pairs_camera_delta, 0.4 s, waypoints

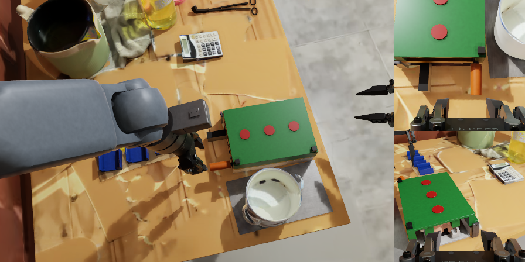R 343 -53 781, -79 5 61, 20 -92 33, 51. L 14 59 817, 35 29 89, 15 92 -36, 49. Camera 868, -7 -35 -93

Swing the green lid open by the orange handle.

R: position x=+0 y=+0 z=+0 grip=+1 | L: position x=+14 y=+10 z=-9 rotation rx=+0.3 ry=+2.7 rz=-1.1 grip=-1
